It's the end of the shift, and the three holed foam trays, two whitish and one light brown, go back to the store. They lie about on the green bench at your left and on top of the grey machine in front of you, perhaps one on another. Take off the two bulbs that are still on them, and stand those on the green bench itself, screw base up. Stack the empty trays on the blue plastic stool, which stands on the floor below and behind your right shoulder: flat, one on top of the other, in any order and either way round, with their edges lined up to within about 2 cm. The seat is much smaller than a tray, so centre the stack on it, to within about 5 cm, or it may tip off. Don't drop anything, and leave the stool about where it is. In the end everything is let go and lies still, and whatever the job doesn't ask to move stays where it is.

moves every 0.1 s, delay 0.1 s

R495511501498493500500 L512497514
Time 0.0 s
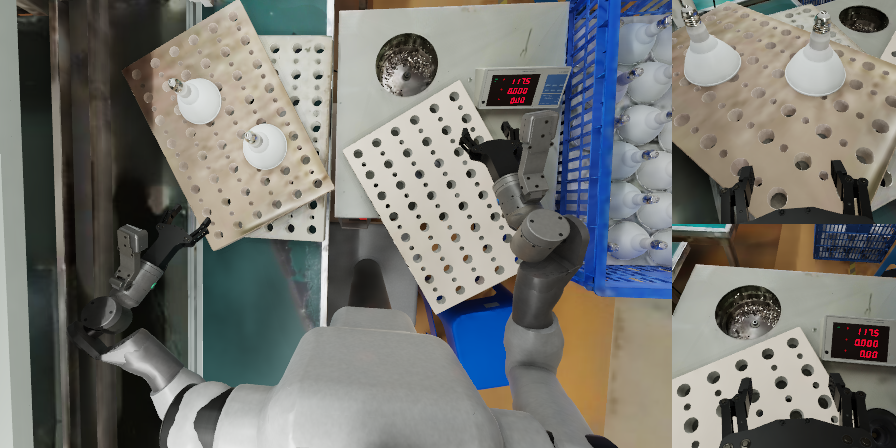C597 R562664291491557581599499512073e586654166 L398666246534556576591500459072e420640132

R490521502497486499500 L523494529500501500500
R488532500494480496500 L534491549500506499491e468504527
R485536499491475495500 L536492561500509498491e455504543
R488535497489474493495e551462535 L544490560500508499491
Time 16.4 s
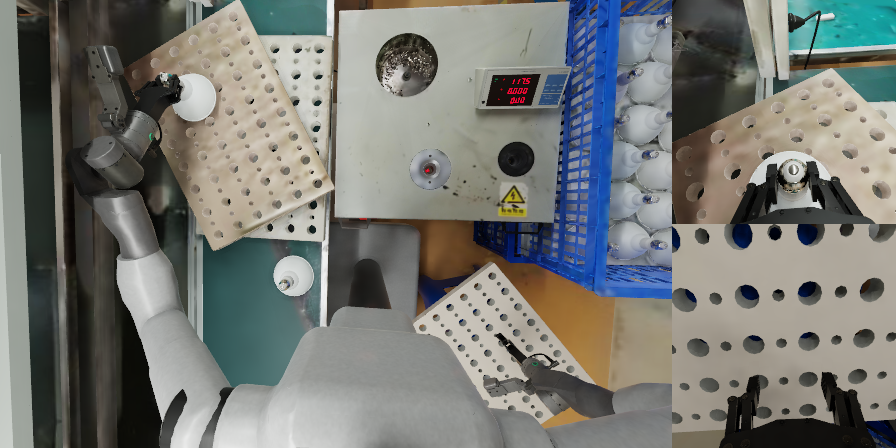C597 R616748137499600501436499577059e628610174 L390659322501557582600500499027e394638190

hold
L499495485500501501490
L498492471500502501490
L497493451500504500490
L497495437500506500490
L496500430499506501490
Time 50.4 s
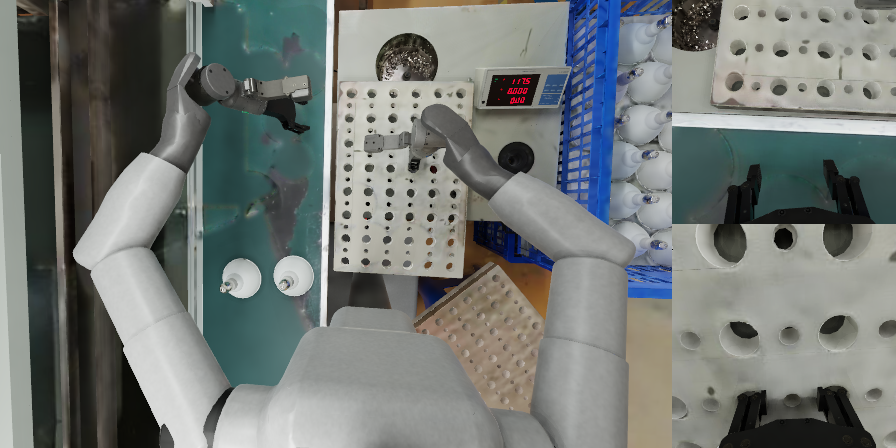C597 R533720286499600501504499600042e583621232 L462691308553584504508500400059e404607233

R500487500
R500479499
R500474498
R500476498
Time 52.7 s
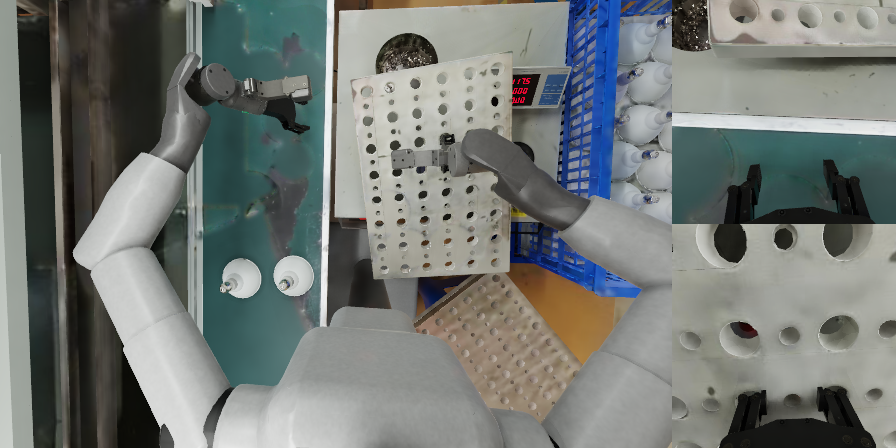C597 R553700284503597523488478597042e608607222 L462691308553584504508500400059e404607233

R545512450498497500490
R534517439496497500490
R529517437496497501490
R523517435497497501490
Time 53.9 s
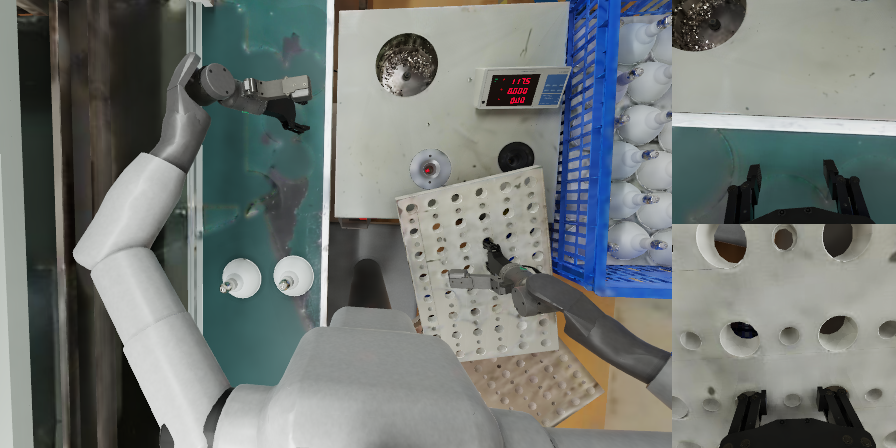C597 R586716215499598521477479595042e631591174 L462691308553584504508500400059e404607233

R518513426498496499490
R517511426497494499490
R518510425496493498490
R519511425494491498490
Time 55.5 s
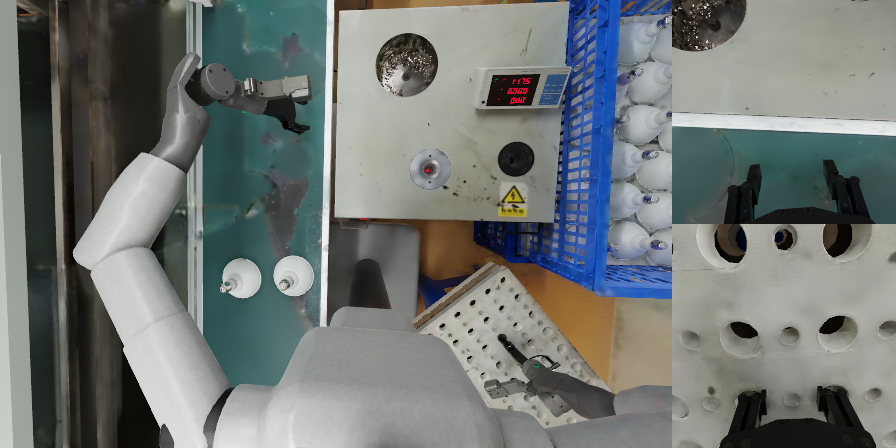C597 R616748136498600500436499577042e628611173 L462691308553584504508500400059e404607233

R500511495
R500506496
R499502497
R499500498
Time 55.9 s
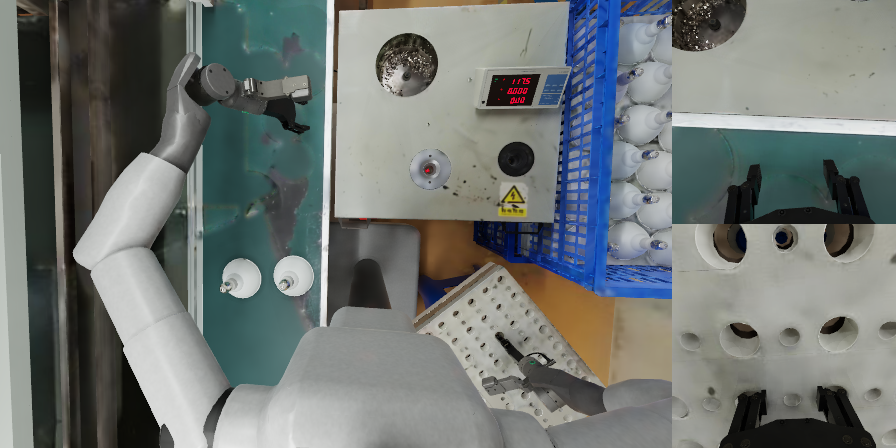C597 R616752135498600500436499577042e626615173 L462691308553584504508500400059e404607233

R499500498
R499500498
R499500498
R499500498
R499500498
R499499498
R499499498
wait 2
R500500499499500501519
R500500499499500500519
R500500500500500500517
hold
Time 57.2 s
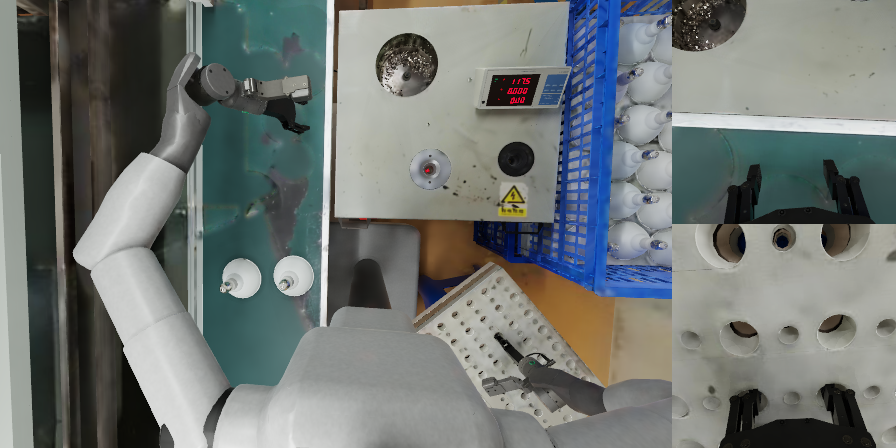C597 R616752135497600499436499577057e626615173 L462691308553584504508500400059e404607233

hold
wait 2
R502489501
R502478501
R502468503
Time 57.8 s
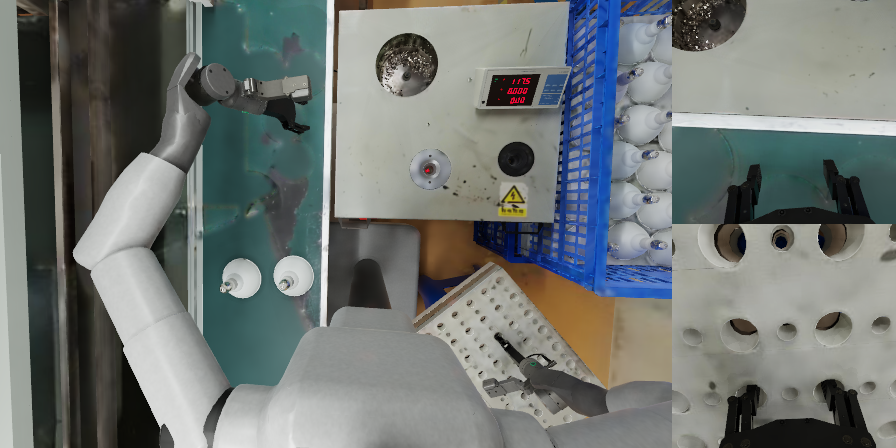C597 R615749135497600499436499577059e627612172 L462691308553584504508500400059e404607233

R501463505
R502461508
R502461509
R501477507
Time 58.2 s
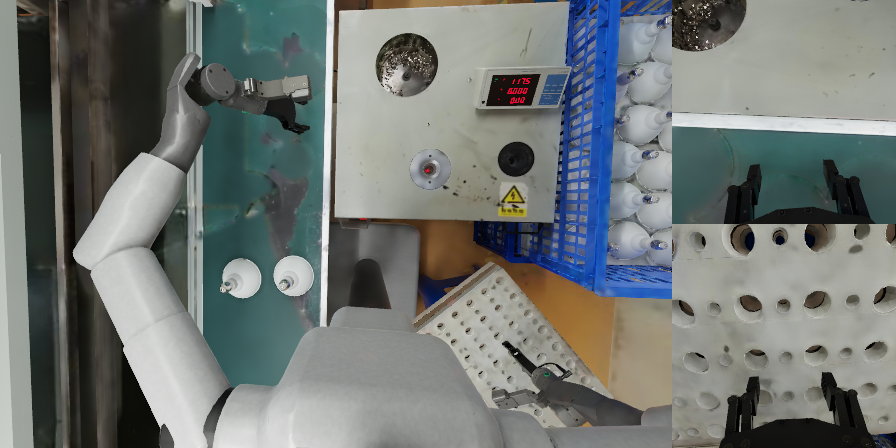C597 R616735136497600499435499576059e631598171 L462691308553584504508500400059e404607233

R501492503
hold
hold
hold
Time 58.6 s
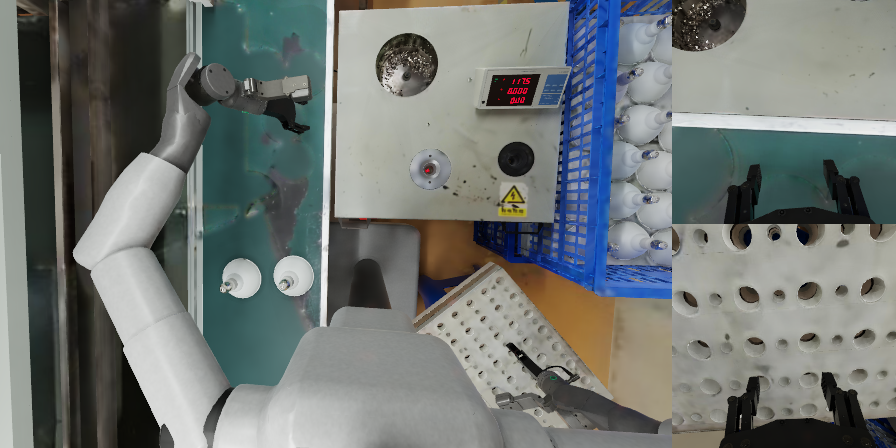C597 R616731137497600499436499577059e631592170 L462691308553584504508500400059e404607233

hold
hold
hold
hold
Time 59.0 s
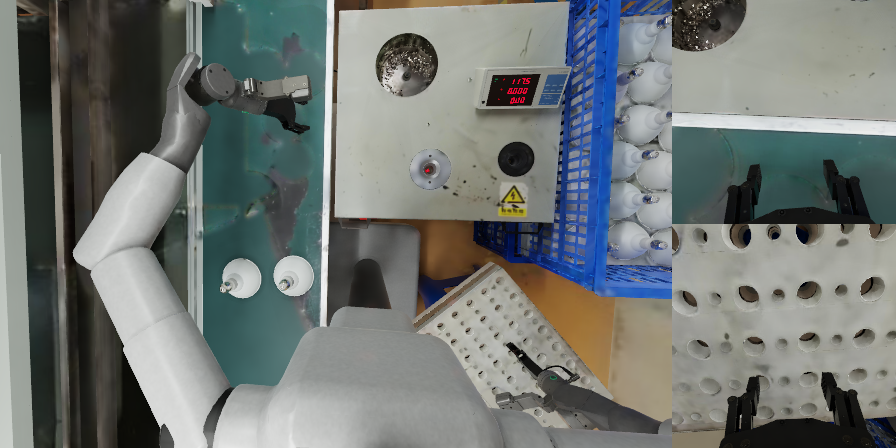C597 R616731137497600499436499577059e631592170 L462691308553584504508500400059e404607233

hold
hold
hold
hold
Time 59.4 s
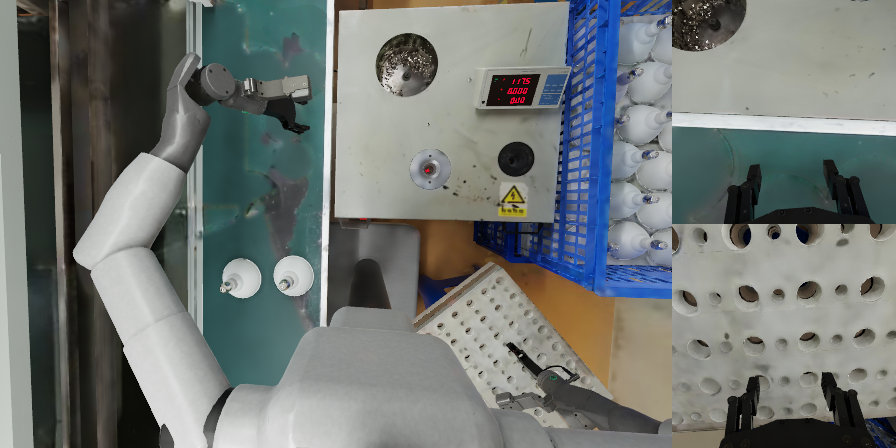C597 R616731137498600499436499577059e631592170 L462691308553584504508500400059e404607233

hold
hold
hold
hold
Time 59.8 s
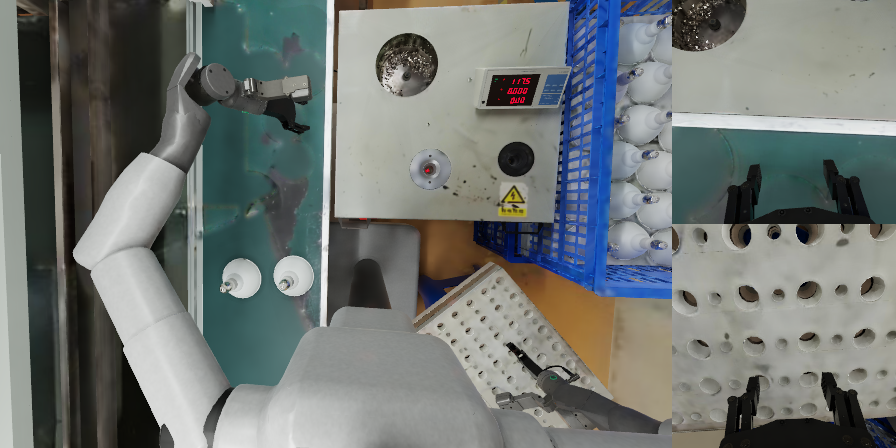C597 R616731137498600499436499577059e631592170 L462691308553584504508500400059e404607233

done
